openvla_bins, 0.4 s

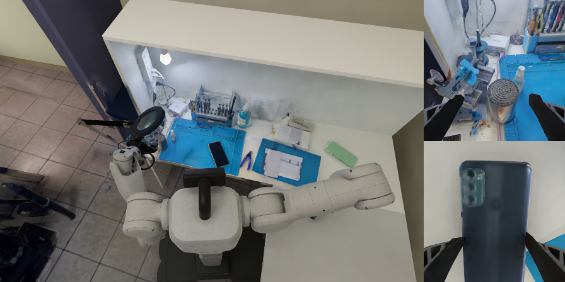R 525 305 1168, 1 51 86, -63 -66 41, 74. L -325 -9 1243, 21 -39 90, 97 23 -13, 82. Camera 1215, -2 -52 -85

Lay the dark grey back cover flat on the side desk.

142 167 122 129 141 148 210 128 128 128 128 128 128 255
